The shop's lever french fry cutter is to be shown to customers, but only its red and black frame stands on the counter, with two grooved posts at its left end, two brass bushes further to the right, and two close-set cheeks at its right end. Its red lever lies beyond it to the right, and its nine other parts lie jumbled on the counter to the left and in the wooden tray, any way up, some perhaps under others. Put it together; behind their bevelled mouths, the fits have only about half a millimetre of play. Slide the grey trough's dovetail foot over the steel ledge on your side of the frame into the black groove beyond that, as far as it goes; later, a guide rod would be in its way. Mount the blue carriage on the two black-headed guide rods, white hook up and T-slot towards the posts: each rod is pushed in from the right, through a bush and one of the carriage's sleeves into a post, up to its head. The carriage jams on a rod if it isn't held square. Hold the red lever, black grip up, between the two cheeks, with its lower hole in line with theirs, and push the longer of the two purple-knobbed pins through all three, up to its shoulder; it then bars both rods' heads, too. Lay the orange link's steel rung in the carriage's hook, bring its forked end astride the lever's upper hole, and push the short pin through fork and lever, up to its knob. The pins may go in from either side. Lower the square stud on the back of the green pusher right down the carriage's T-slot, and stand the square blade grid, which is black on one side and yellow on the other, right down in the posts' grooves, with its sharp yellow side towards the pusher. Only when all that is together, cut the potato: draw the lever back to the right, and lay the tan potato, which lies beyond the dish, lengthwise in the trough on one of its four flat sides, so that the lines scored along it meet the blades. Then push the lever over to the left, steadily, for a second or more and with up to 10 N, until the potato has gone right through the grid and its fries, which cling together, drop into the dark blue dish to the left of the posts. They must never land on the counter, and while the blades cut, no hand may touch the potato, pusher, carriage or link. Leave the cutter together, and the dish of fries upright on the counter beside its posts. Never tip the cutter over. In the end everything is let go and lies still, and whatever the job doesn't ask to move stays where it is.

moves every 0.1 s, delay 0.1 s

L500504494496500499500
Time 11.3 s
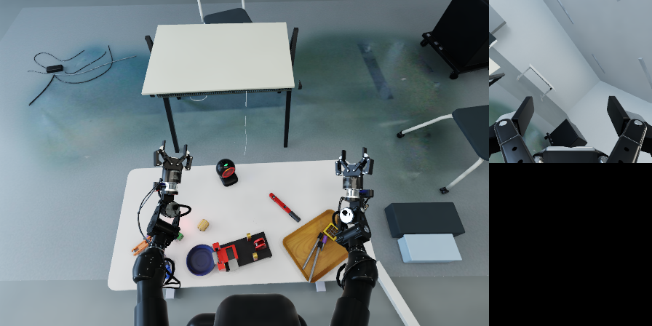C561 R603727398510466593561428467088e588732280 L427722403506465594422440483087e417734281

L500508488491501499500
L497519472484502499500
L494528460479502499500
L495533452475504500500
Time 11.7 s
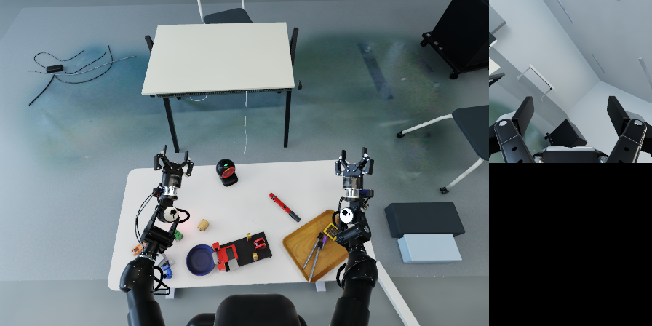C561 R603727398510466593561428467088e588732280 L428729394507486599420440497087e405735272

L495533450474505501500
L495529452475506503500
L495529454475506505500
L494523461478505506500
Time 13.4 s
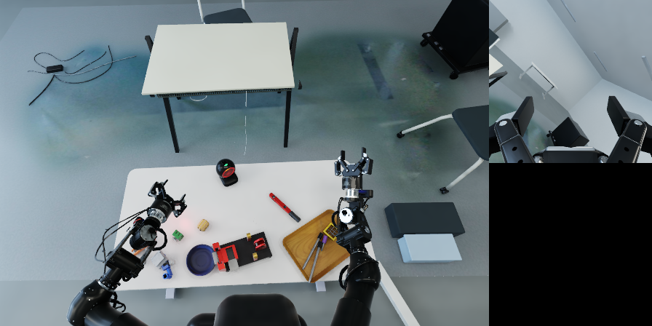C561 R603729397510472595562427472088e594731275 L427749363519546587435440546087e383718252

R513521467479500503500 L475532456498512525500
R514525460476500503500 L468539448495513527491
R515525458474500504500 L466540446493513527491
R513523460474499504500 L466541445490514527490
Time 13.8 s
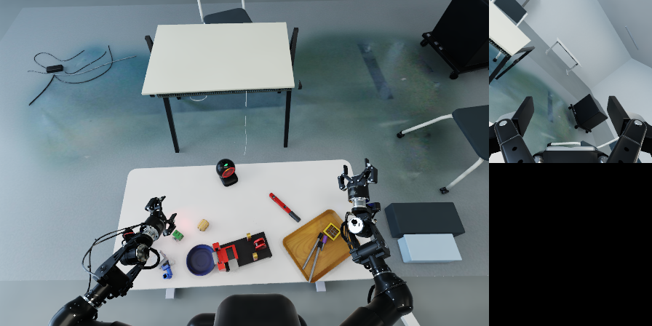C561 R607739384510506599567426498088e609725260 L417763344517557581471425559080e378708241

R514521461475499503500 L467542445488515527494
R512517467477499502500 L467542447486516526494
R511514472479499502500 L469543448484518526500
R507505483485499501500 L470545453483520526500
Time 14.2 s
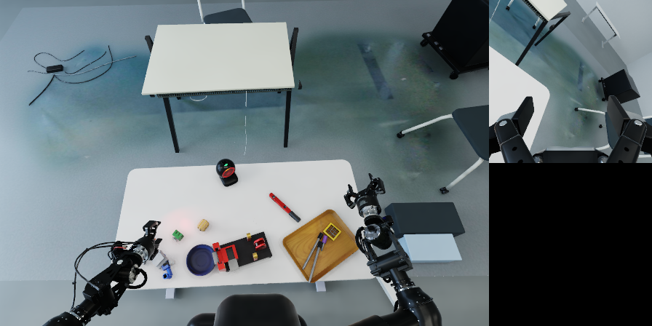C561 R610748371508537593570432522088e616715251 L407778325511574567510433573073e377699234

R505500492491499500500 L473547456482522525500
R502498498496499500500 L478548468483522521500
R502498500 L485548478483523518500
R501498500 L493538493488518513500
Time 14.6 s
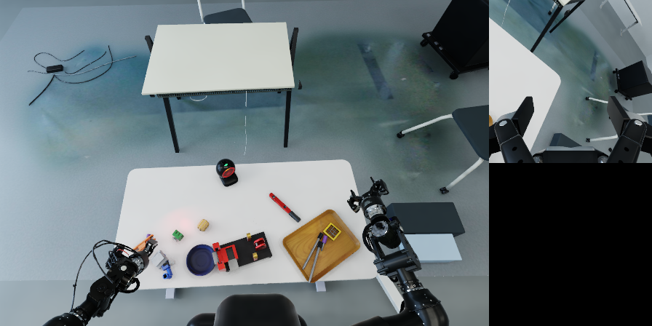C561 R611749368506548587570435531088e617710250 L395799308499592540558468575072e377701236

L500529503493514508500
L503515504497507503500e503508515
L503505502e502499508
L501497505
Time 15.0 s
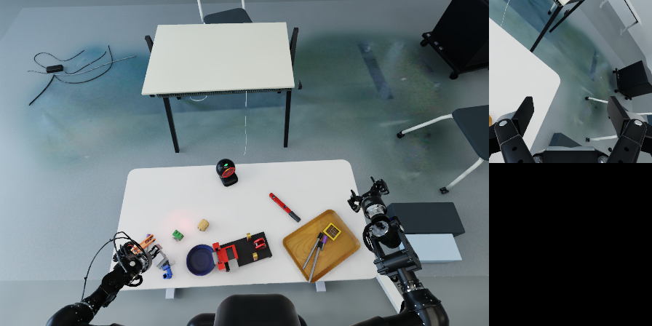C561 R612749368506548587570435531088e617710250 L395807308497594534568477570072e378707241

L500499503
hold
hold
hold
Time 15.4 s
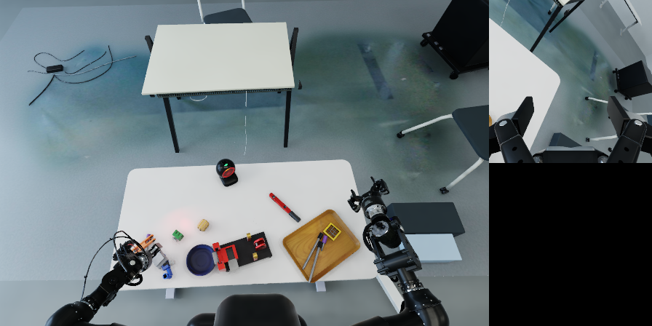C561 R612748368506548587570435531088e617710250 L395807309497594535568477570072e378707242

hold
L502509502500501501500
L503517503
L503522504
L501522504
L501518504
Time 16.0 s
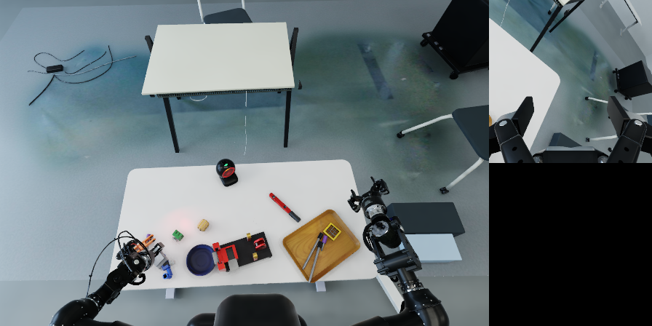C561 R612748368506548587570435531088e617710250 L395813311496593535568477569072e379712245

L502514502
L501508500e502500507
L500504499e501497505
L500498503501500500460
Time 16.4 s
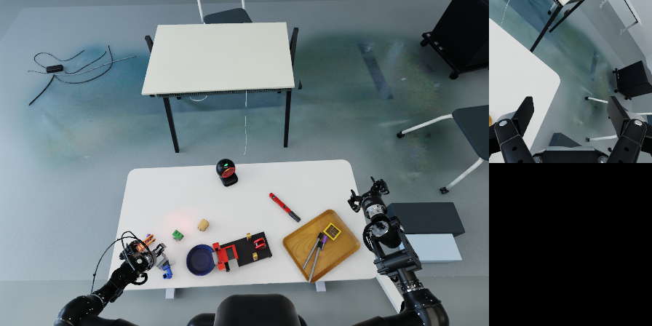C561 R612748368506548587570435531088e617710250 L395817311496594534568478569072e380714247

L500499502501500500460
L500500500501500500460
L500500500500500500460
L500500499500500500460
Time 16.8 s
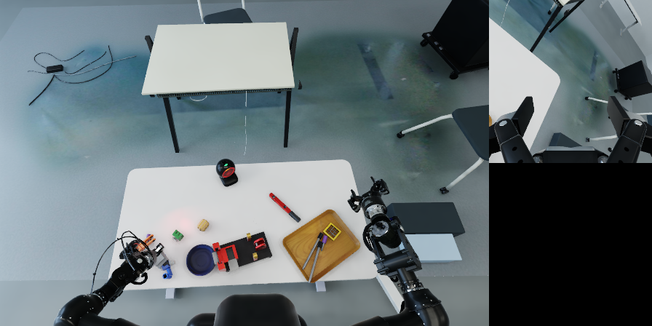C561 R612748368506548587570435531088e617710250 L395817312496593535568477569052e380714247

L500500499500500500460
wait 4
R498507495499502507500 L499489500
R495514490497504513500 L499478500
R485520472494505521500 L506459505504500497490
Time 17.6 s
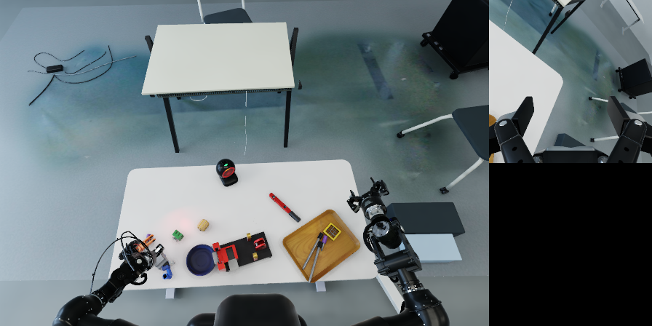C561 R611750367504549587574440530088e618709248 L395815311496594534568477569052e379712246

R474521456493506526500 L513446507507500494490
R468522446491506527495 L534450511509503488490
R464523443491505528495 L553459514510507483490
R461521444490504528494 L568472515508510479490
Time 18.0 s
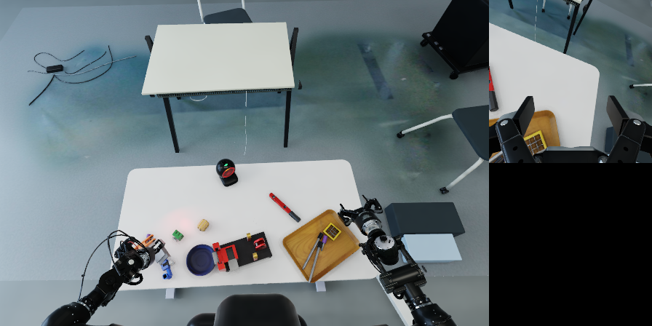C561 R598756350489556582593477528085e619704239 L406797314509590543566462565052e378703241

R461523445489504527500 L570480515506511479490
R457520449489503528494 L574486515505513478490
R454521450487502529500 L575488516504513477490
R450518455487501530495 L576491516503512476490
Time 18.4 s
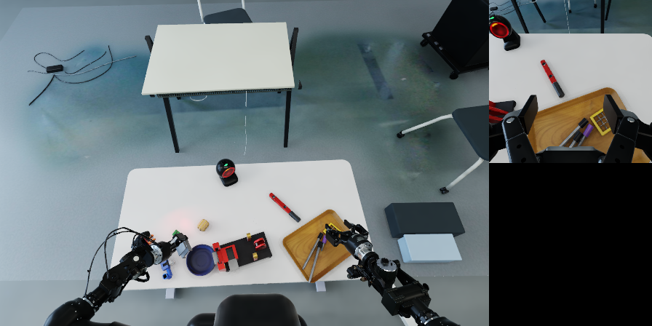C561 R577764327464559573593528523078e618691233 L437789321546576546559435548052e379709246

R447517458487500531500 L577491516503512476490
R443516463485499532495 L574492514501511475490e520532533
R440516467484499533500 L570493513500510475490e525533533
R436515473484498533495 L549495510499506481490
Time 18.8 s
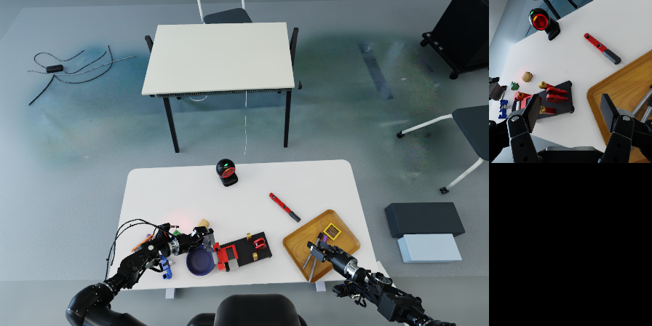C561 R558769312442553561575564515074e619694233 L462786327572556540542418539052e384719255

R434516476483496533500 L531497506498502486490
R432515486484496532500 L513499503499500493490
R431514493484496531500 L506499500
R428513502485497531500 L502498500
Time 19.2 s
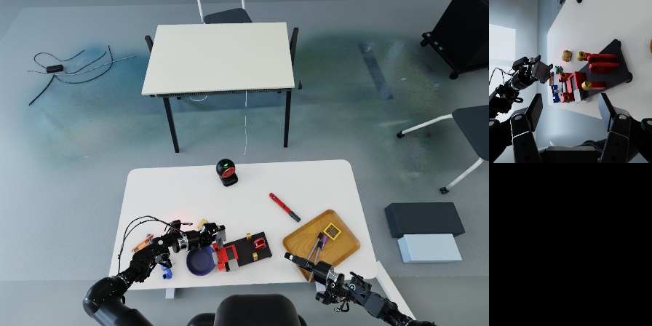C561 R529778302417534543536593494070e616721235 L473786329582544537530413539052e389726261

R428512509486498530500 L501498501
R428509516487499528500
R429508522487500527500 L501499501
R435502526490501524500
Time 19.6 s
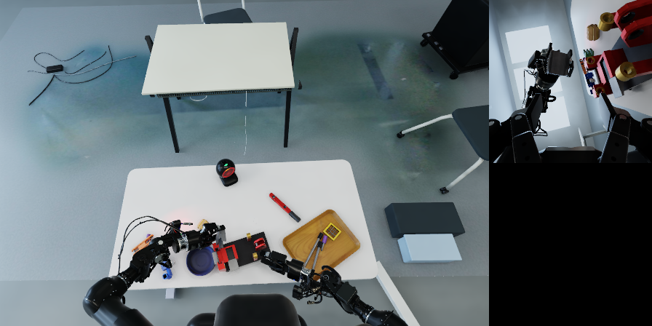C561 R503783306408509538499597474070e602747242 L473785329582544537530413538052e389726261

R440498527492501521500
R452493523495501516500
R462492518497500512500
R480494510498500506500
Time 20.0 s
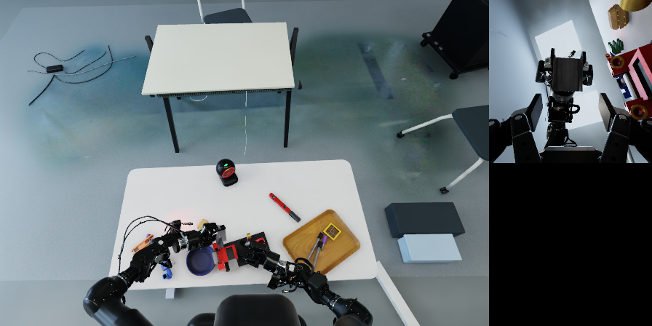C561 R484782315408492538478591466070e585759250 L473785329582544537529412538052e389726261

R492497504
hold
hold
hold
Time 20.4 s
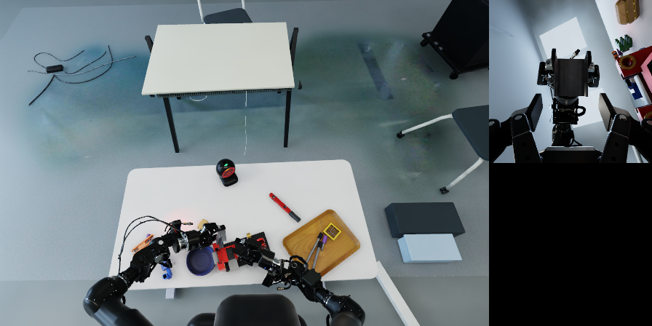C561 R482782315408491538476591465070e580760251 L473785329582544537529412538052e389726261

R492501506499502502500
R484501510498504504500
R479498510499503503500
R478496510
R482497508
